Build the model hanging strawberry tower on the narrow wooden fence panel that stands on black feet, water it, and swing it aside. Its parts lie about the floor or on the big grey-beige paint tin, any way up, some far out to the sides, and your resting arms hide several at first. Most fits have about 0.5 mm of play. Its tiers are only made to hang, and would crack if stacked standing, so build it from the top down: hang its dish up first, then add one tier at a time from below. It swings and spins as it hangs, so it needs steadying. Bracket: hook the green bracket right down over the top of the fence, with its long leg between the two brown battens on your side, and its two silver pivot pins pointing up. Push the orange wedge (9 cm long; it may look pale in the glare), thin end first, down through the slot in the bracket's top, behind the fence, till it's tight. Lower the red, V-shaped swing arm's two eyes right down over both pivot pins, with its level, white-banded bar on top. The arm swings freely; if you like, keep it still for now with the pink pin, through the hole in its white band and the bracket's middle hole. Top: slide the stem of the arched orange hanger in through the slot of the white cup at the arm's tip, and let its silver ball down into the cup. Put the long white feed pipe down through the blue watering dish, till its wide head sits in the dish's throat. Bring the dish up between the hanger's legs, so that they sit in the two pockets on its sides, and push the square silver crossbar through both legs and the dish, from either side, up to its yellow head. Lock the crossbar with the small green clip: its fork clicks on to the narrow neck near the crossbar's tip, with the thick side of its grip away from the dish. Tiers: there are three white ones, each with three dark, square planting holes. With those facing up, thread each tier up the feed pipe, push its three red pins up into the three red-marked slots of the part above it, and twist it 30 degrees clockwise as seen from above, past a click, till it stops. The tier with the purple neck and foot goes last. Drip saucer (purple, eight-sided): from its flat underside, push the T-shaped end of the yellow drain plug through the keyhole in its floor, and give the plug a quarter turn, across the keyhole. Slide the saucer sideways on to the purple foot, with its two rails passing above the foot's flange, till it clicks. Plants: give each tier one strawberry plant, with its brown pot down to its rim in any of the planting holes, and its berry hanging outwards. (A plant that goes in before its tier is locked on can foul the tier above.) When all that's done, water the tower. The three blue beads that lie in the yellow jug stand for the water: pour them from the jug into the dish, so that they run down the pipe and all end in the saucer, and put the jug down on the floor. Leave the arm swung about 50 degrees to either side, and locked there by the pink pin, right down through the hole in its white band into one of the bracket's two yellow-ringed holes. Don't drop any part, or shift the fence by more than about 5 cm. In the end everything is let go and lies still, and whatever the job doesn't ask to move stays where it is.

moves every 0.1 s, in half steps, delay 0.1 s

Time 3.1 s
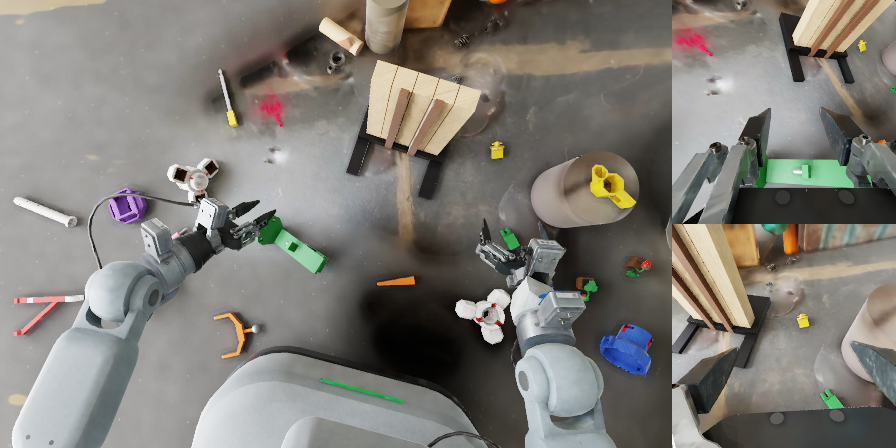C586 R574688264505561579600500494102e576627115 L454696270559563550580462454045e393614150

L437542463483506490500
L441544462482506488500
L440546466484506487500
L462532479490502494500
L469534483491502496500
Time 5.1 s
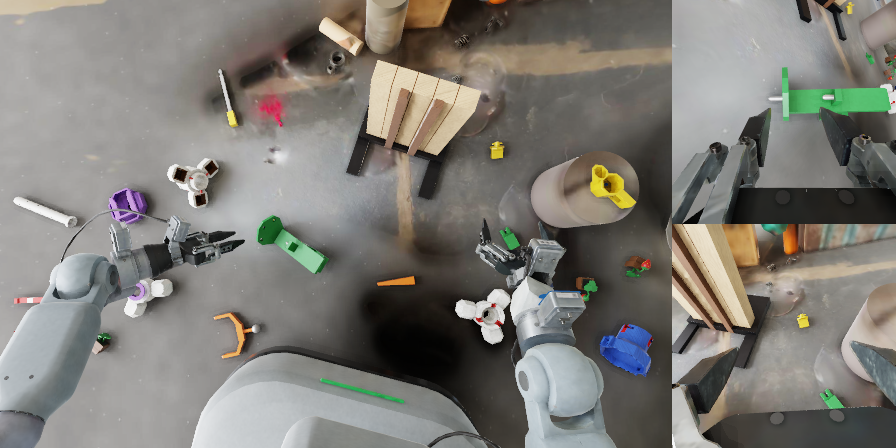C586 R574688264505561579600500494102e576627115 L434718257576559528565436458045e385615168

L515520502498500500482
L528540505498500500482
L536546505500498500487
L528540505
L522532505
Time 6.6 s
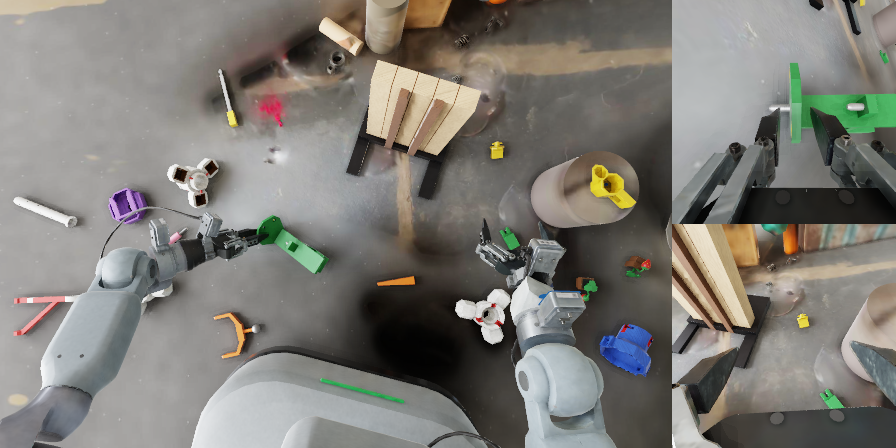C586 R574688264505561579600500494102e576627115 L445731259576559528565437459028e394624173

L504502501500500500472
L502502501500500500472
L502502500500500500482
L502502500500500500493
L502502500500500500493
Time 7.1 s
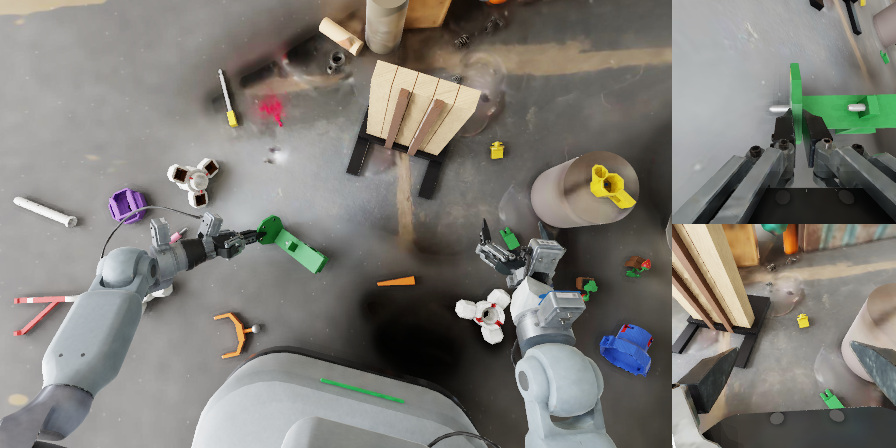C586 R574688264505561579600500494102e576627115 L446732260576559529565437458008e393623173

L502502500500500500493
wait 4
L500472498
L500442498
L508402506516506504493
L516382514529510507493
L531374515533512508493
L535376516533512508493
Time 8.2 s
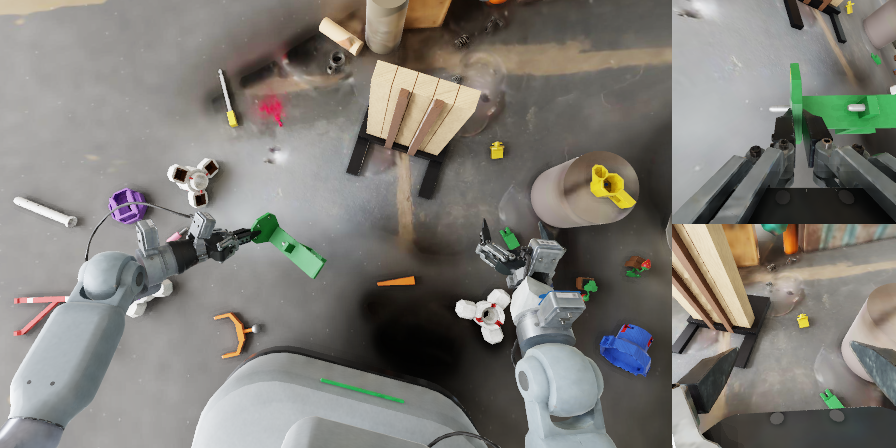C586 R574688264505561579600500494102e576627115 L446718260573560531567443452008e388617165

L542376518533512508493
L542378518533512508493
L546378519533512508493
L547380521533512508493
L551382520535512509493
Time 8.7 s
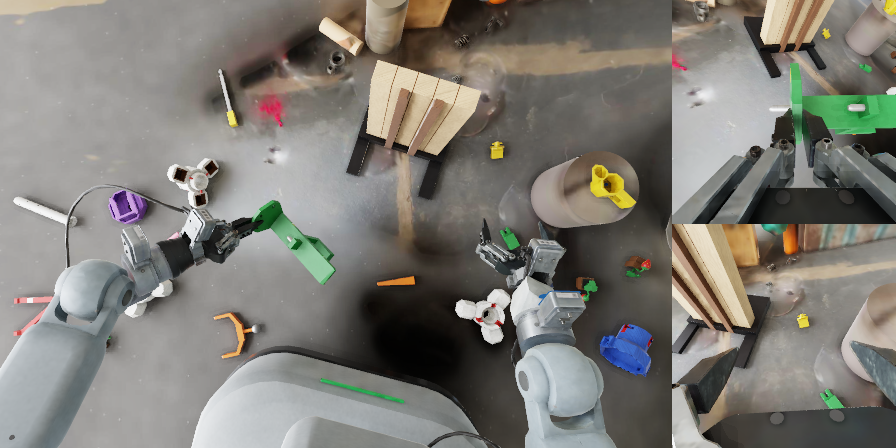C586 R574688264505561579600500494102e576627115 L454688265571557542566468432008e383605154

L551384522535512509493
L555384521535514509493
L555384523535514509493
L557388522535514509493
L559392522538512511493
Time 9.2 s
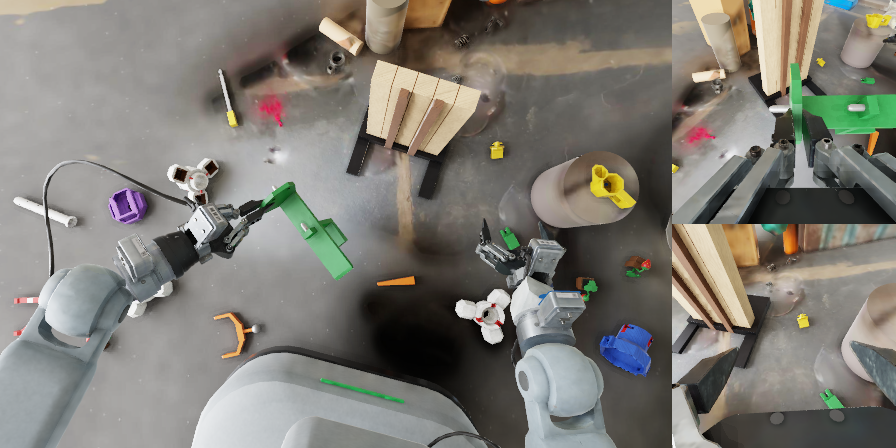C586 R574688264505561579600500494102e576627115 L466662271570550551560498420008e382601150

L559398522538512511493e500506506
L561400521537514509493
L560406524537514509493
L561410521535514509493
L561416521535514509493
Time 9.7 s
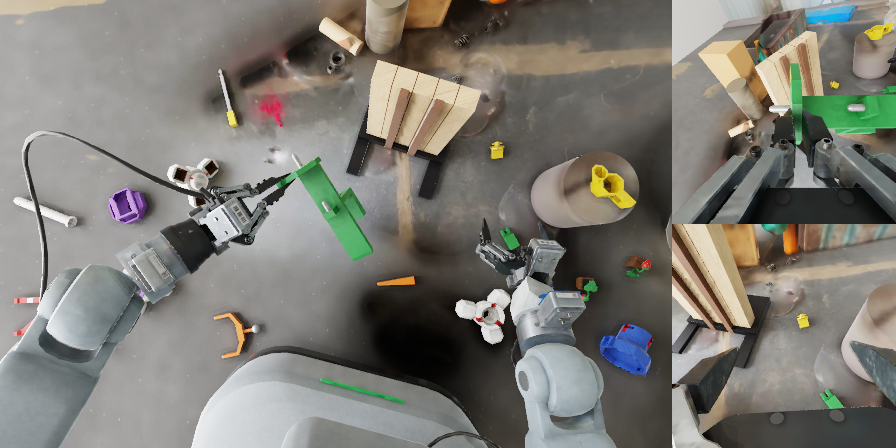C586 R574688264505561579600500494102e576627115 L477642276570541559552527419008e381601153

L561420521536514511493
L559426522536512511493
L559430522537512509493
L559438520535514509493
L559442520535514509493
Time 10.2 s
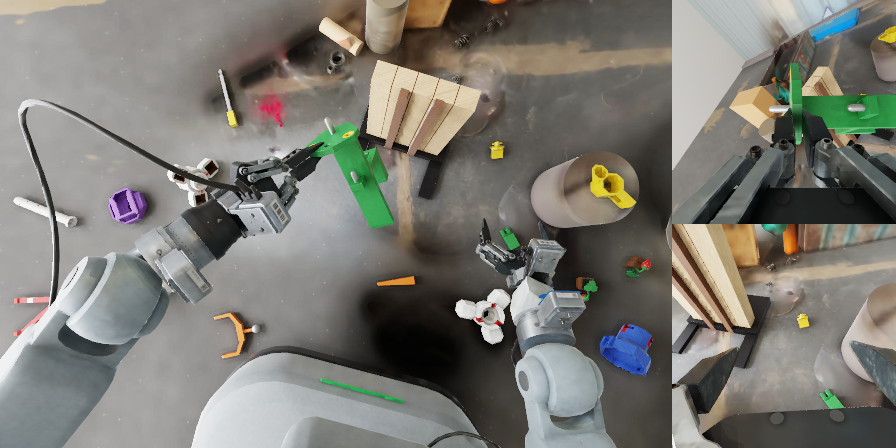C586 R574688264505561579600500494102e576627115 L492624284572529563538560429008e379606167

L557446522536514511493
L555454521536512511493
L552462524536512511493
L552466524534512510493
L548474527534512510493
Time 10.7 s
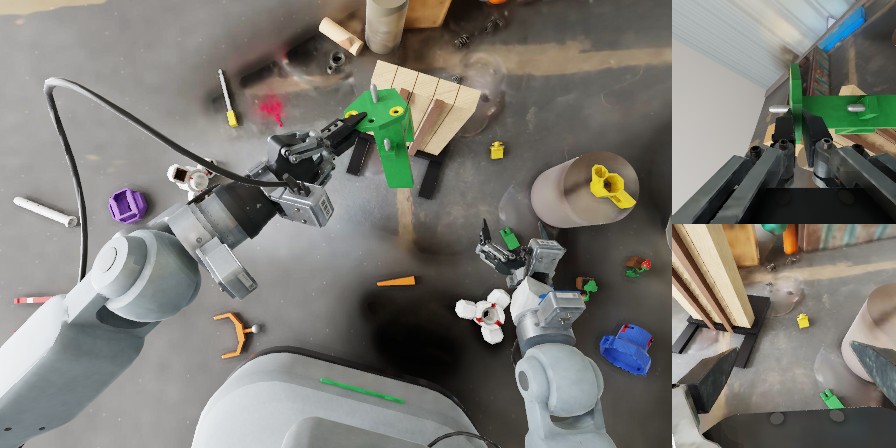C586 R574688264505561579600500494102e576627115 L505613289577517562523583449008e380611182

L548478527535512509493
L546488527534512512493
L544492528534510512493
L538498529532510510493
L531504525527508508493
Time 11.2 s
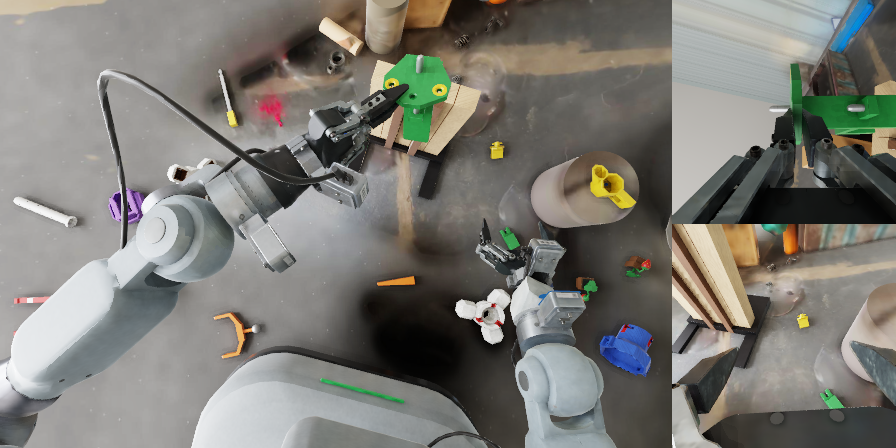C586 R574688264505561579600500494102e576627115 L516610295581507558510596473008e385616194

L522506521522506507493
L517508516516506504493
L510506516513504503493
L506506515511502503493
L507504511509502504493
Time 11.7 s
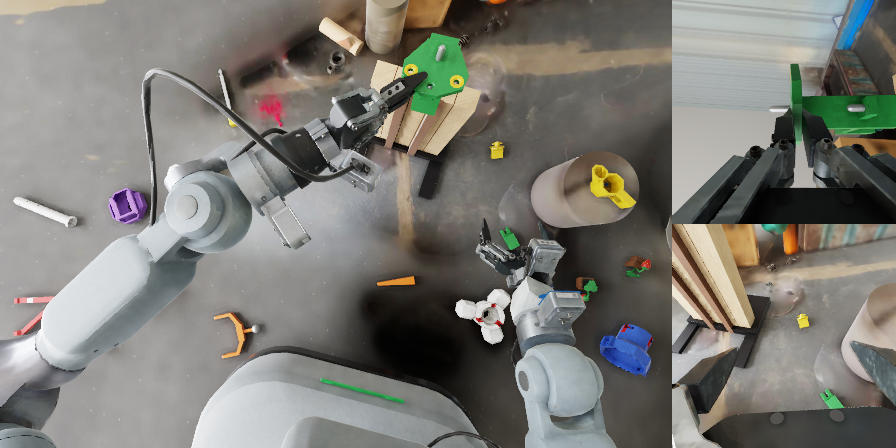C586 R574688264505561579600500494102e576627115 L522613300584502554503600492008e390620200

L507502511509504504493
L507502511511504501493
L503502512509502502493
L501500506
L500494502
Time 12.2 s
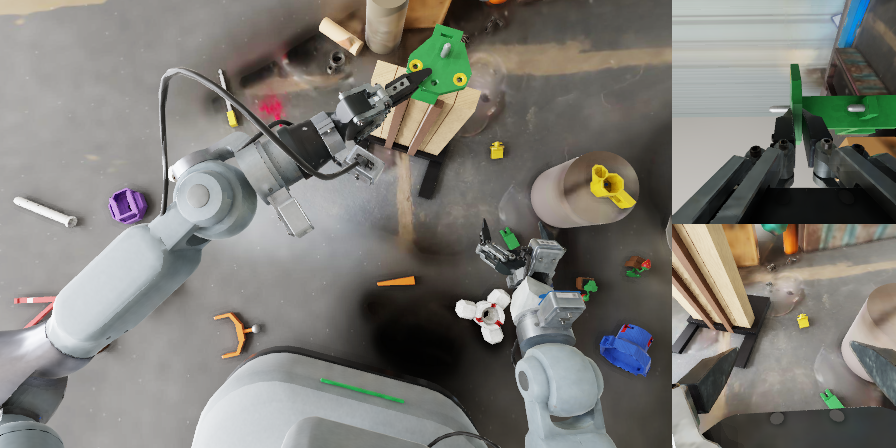C586 R574688264505561579600500494102e576627115 L523615302586501552500600499008e391620203

L500494500
L500494500
L500492500
L500492500
L500494500
L500494500
L500494500
L500494500
L500494500
L500494500
L500494500
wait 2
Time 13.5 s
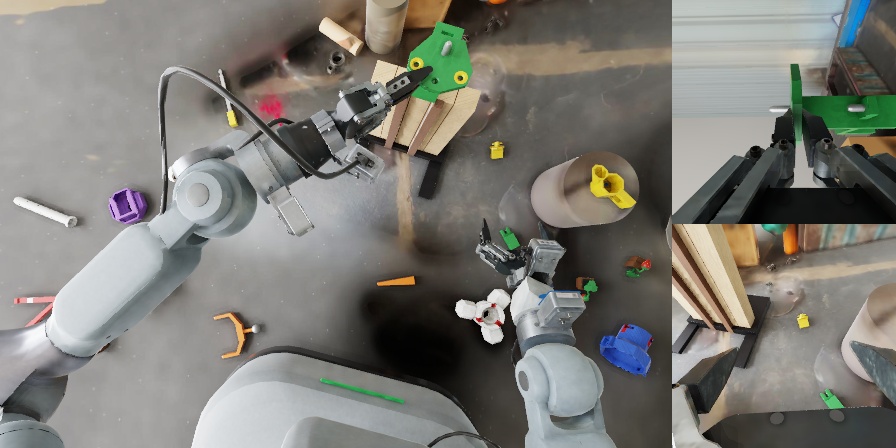C586 R574688264505561579600500494102e576627115 L523615303586500552500600500008e391621203

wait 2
L496516499
L493532498
L493546498
L498544499
L500534500
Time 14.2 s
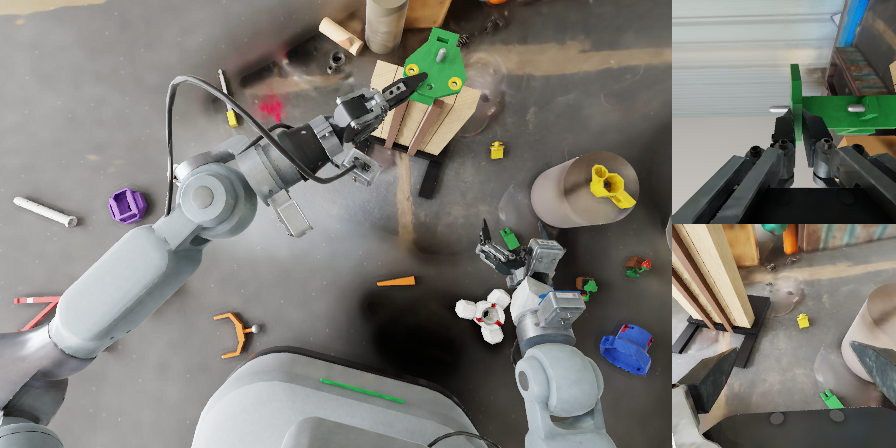C586 R574688264505561579600500494102e576627115 L522619302586500552500600501008e391621202

L498522500
L498518500
L500520500
L500524500
L500524498
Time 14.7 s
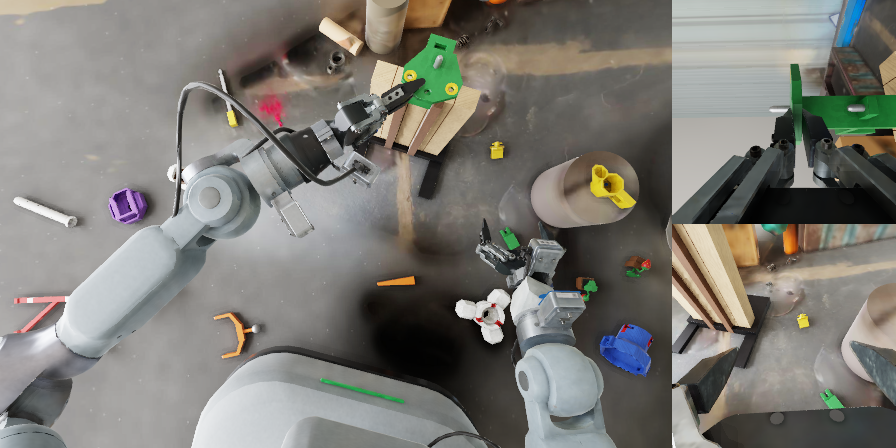C586 R574688264505561579600500494102e576627115 L522623302586500552500600501008e392622201

L500522498
L500520500
L500514500
L500508498
L500506498
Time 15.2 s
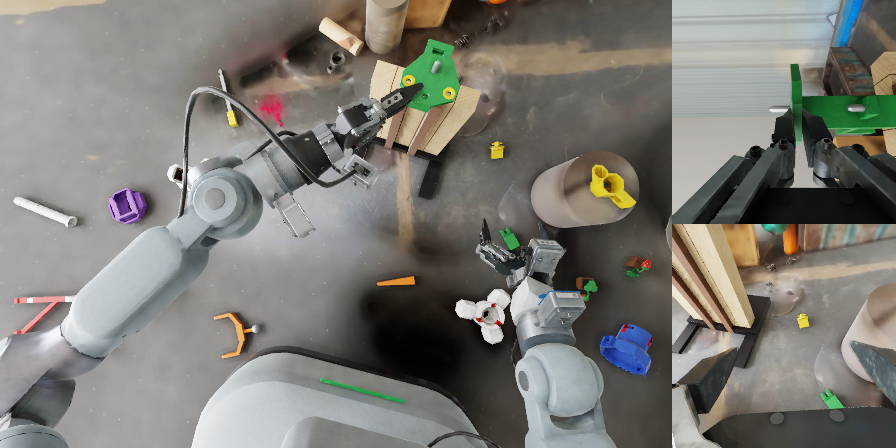C586 R574688264505561579600500494102e576627115 L522626302586500552500600500008e393622200

L500506498
L500504500
L500504500
L500506500
L500506500
L500504498
L500504498
L500504500
L500504500
L500504498
L500516498
L500526500
L500534500
L500534500
L500532502
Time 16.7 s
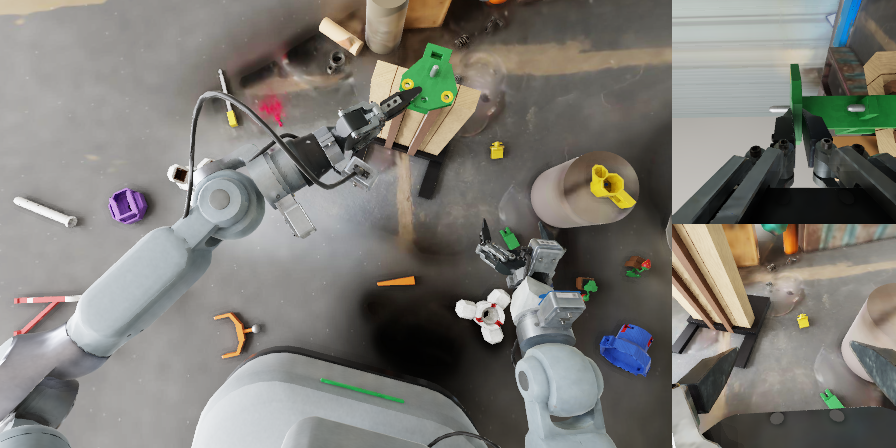C586 R574688264505561579600500494102e576627115 L522629303586500552500600501008e393623200

L500530502
L500526500
L500522500
L500520500
L500522500
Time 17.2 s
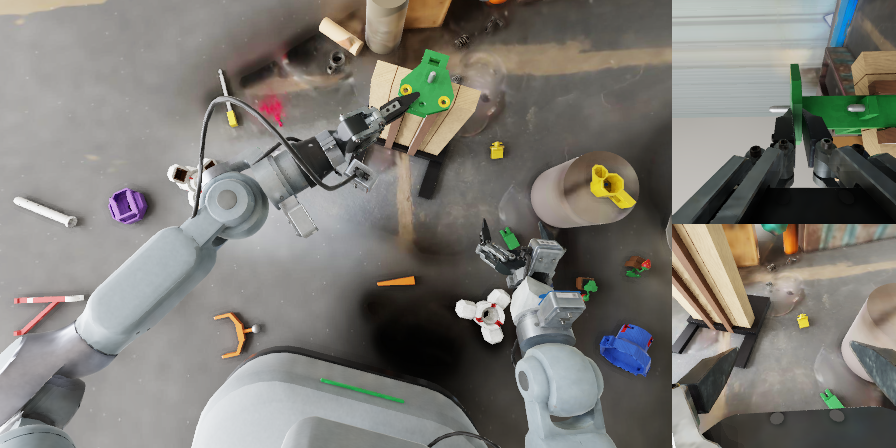C586 R574688264505561579600500494102e576627115 L523634303586500552500600500008e395624200

L500518500
L500514500
L500508498
L500506498
L500506498
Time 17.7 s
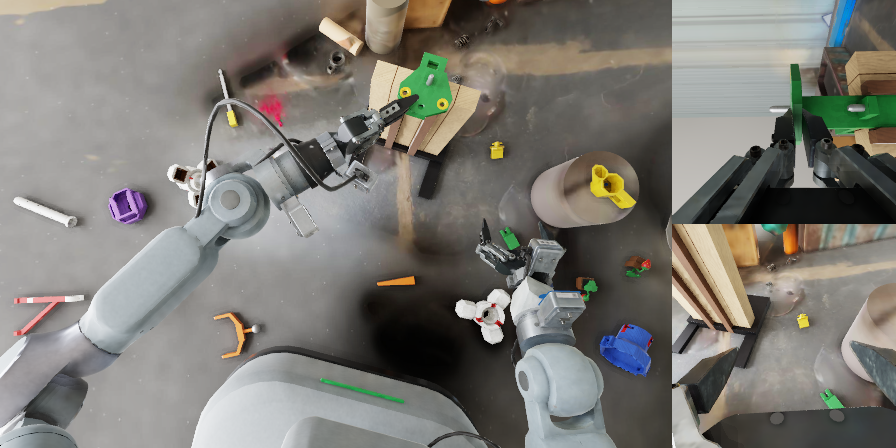C586 R574688264505561579600500494102e576627115 L523637303586500552500600500008e395625199

L500506498
L500506500
L500504500
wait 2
L500506500
L500512500
L500516500
L500516500
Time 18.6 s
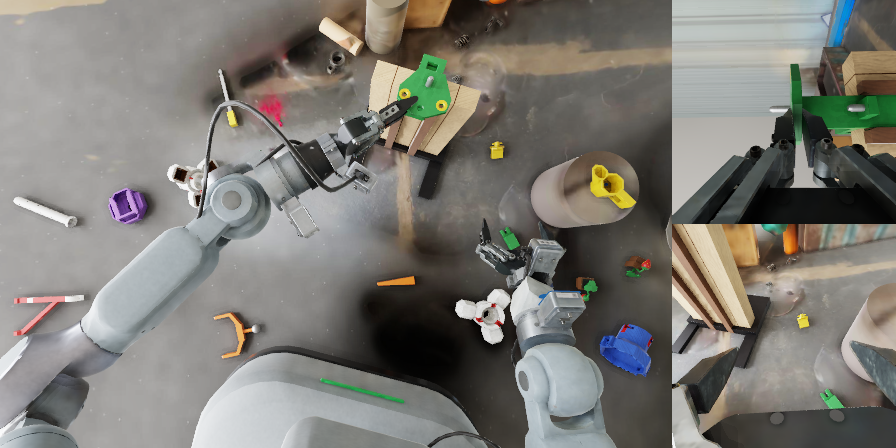C586 R574688264505561579600500494102e576627115 L523638303586500552500600500008e395625199

L500510500
L500506500
L500506500
L500506500
L500504500
L500504500
L500504500
L500504500
L500504500
L500504500
L500504500
L500504500
L500504500
hold
L500502500
L500502500500500500522
L500502500500500500522
L500502500500500500518
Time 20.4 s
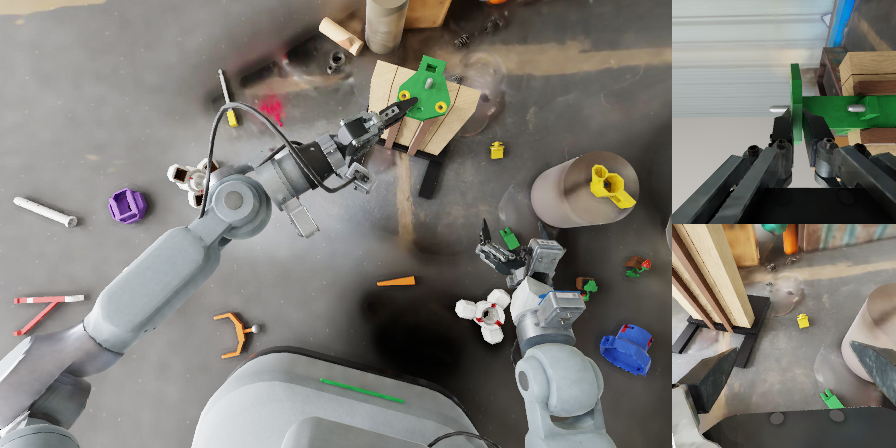C586 R574688264505561579600500494102e576627115 L523639303586500552500600500016e396625199

L500500500500500500506
hold
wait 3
L476502486
L453502471
L441502463
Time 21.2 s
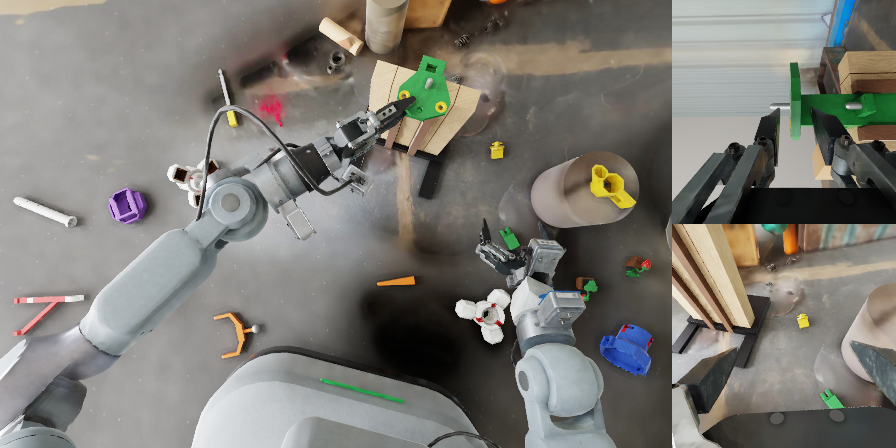C586 R574688264505561579600500494102e576627115 L521639302586499552501600500028e395625198

L443496463
L470514462486492503516
L494532462472482505516
L513538447469484502511
L515540445471486501500
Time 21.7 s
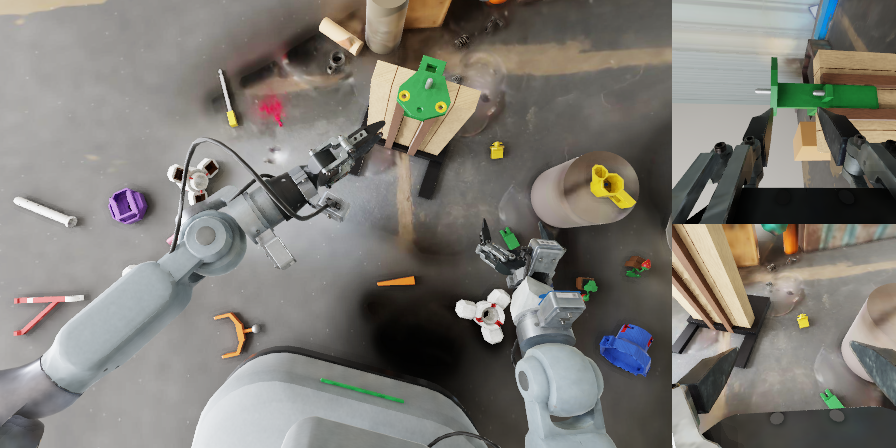C586 R574688264505561579600500494102e576627115 L511645293581509558498599488042e386618188

L513548447472486503500
L515548445474488503500
L513548445473490501500
L513550445473490501500
L511550448474490503500
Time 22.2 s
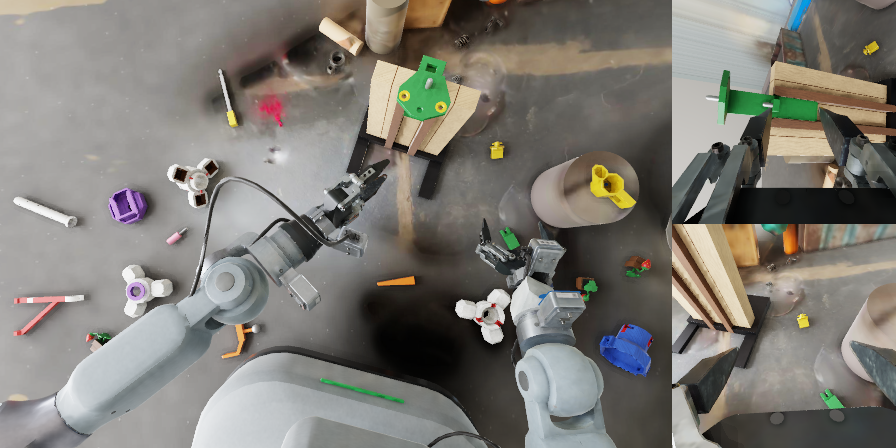C586 R574688264505561579600500494102e576627115 L513658281573526563498593464044e388620178

L513550447474492503500
L512548449473492501500
L511550448473492501500
L511552448473492501500
L511552448473494501500
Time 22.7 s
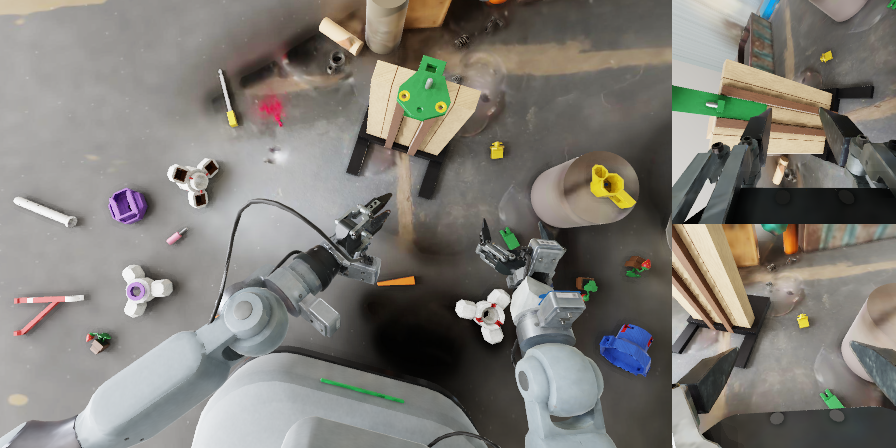C586 R574688264505561579600500494102e576627115 L515671269567541561500583445044e392622171

L510552450473494501500
L508554450473494501500
L510556450471494501500
L508558450471494501500
L508556450471496501500
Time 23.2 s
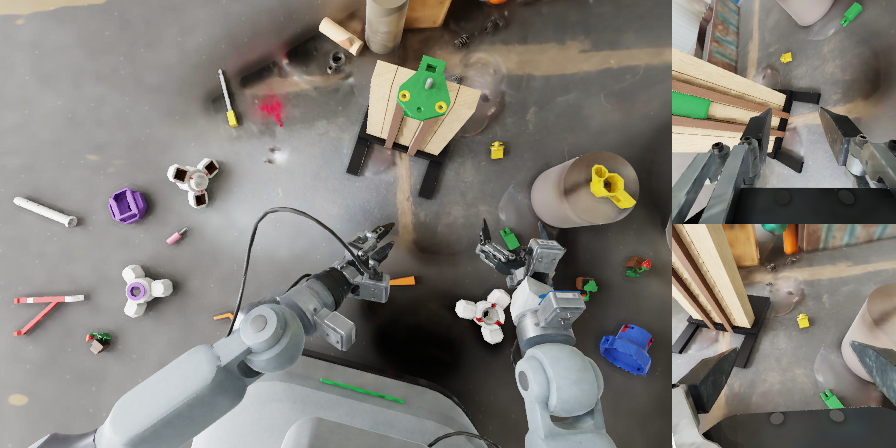C586 R574688264505561579600500494102e576627115 L518685256564557552503565424044e397625166

L506560451471496501500
L507558453471496501500
L507560453471496501500
L507560455471496499500
L508560457471496499500
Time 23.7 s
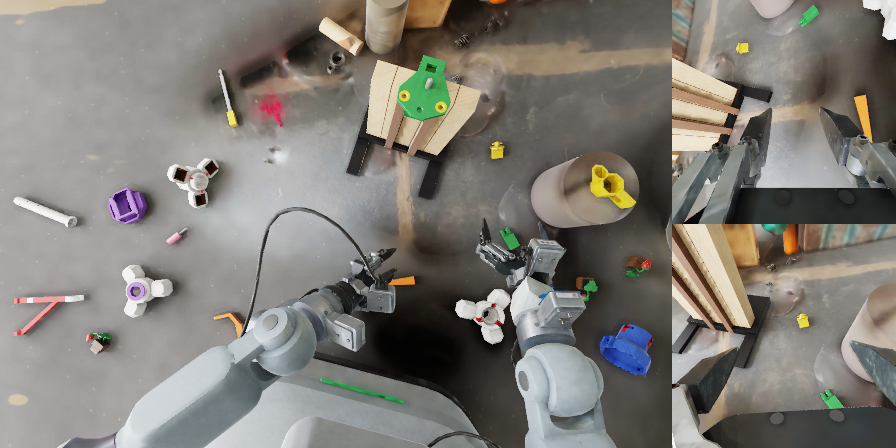C586 R574688264505561579600500494102e576627115 L520698244562568539506546411044e402627163

L504562460471496499500
L503562462469498500500
L499540480482498501500
L499534488485498500500
L503538481481498499500
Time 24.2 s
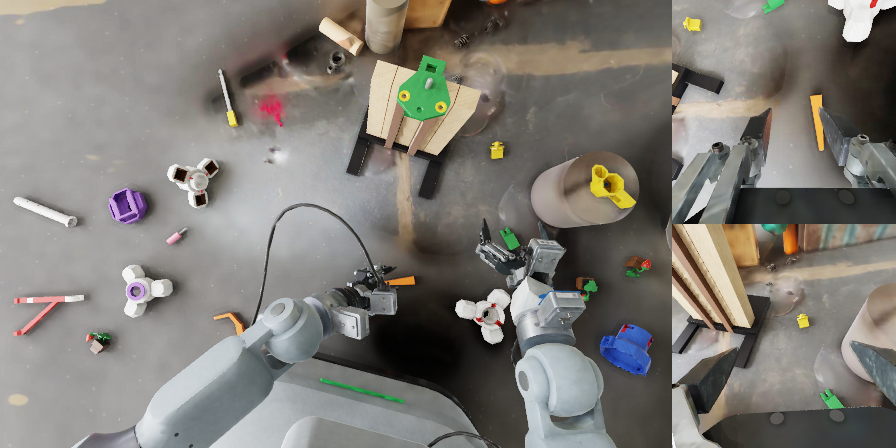C586 R574688264505561579600500494102e576627115 L522712234562575523508523403044e407630163

L499542482481500499500
L498526492489500499500
L498522499492500500500
L501522496492500500500
L500522498492498500500
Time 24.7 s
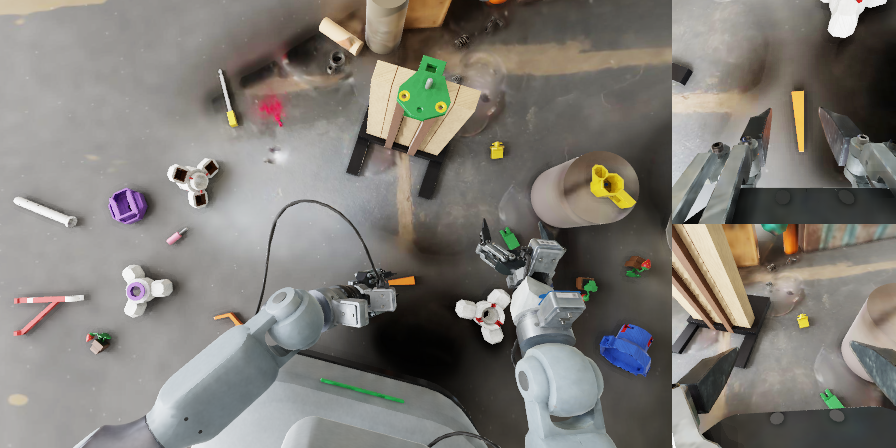C586 R574688264505561579600500494102e576627115 L523720230563576513509510401044e410633165

L499520496492498500500
L500516498494500500500
L498516499494500500500
L498516500494500500500
L500516500493500498500
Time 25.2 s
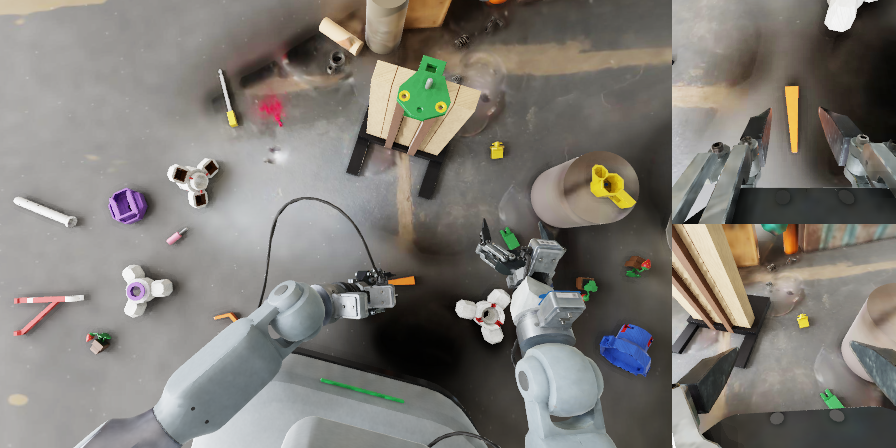C586 R574688264505561579600500494102e576627115 L523724229563577508509503400044e412634167

L500508500
L496504501
hold
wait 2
L511518503498498500493
L524536504498498500493
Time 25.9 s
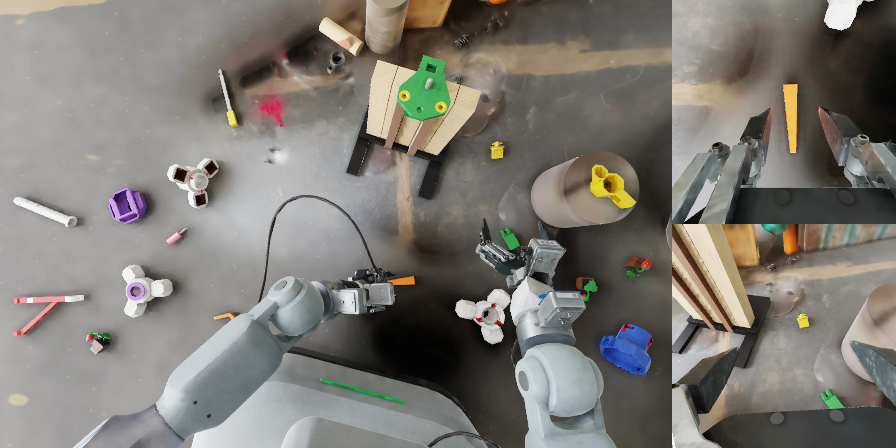C586 R574688264505561579600500494102e576627115 L523726229564576506510500400043e413635168

L528544505499498502495
L523540502
L517530502
L513524501
L513522503e506506523
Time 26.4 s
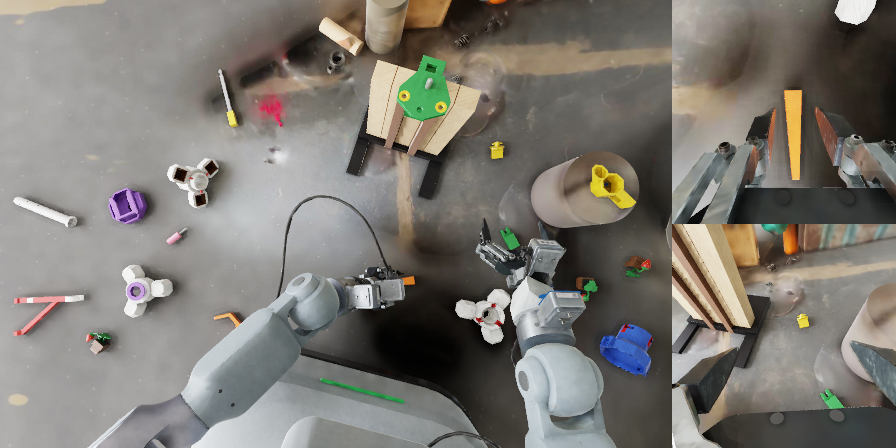C586 R574688264505561579600500494102e576627115 L529734230564577506511499401038e420638170

L513516501e502504524
L508514500
L506514500
L509514502
L511512501
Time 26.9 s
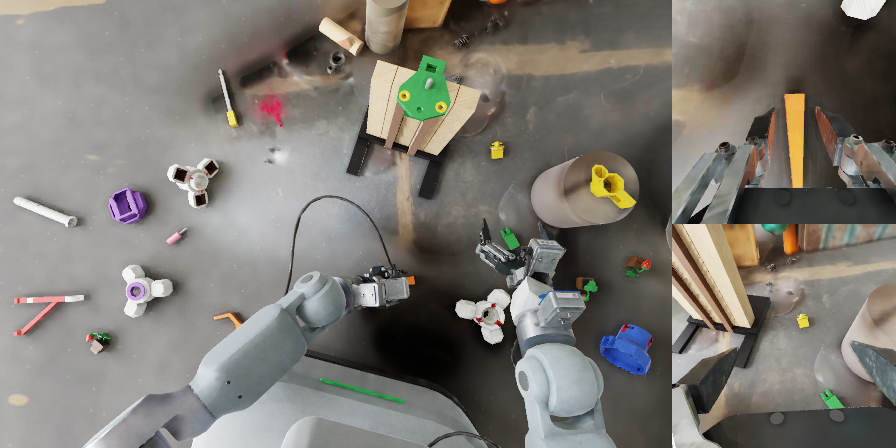C586 R574688264505561579600500494102e576627115 L532738230563577506511499401038e421639174

L504508499
L502506500e494500516
L502504501e493500520
L500504500500502500462
L500502500498500500462
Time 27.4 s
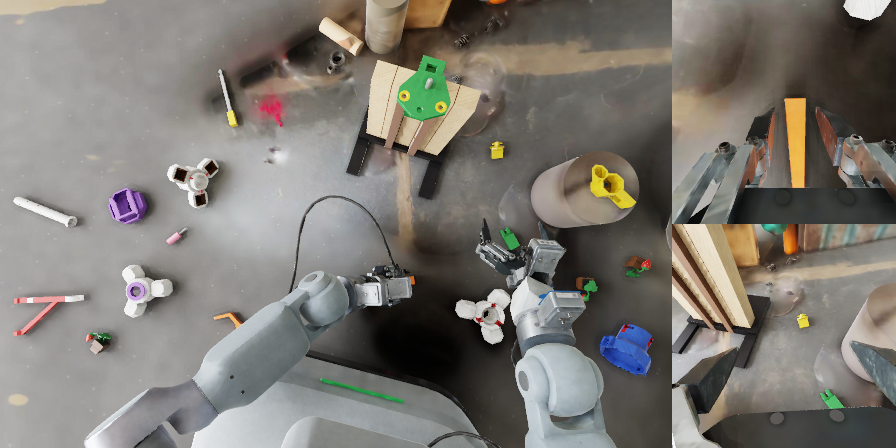C586 R574688264505561579600500494102e576627115 L533739230564577506511499401032e422640176

L498504500498500500474
L498502500500500500484
L498502500500500502484
L498502500500500502484
hold
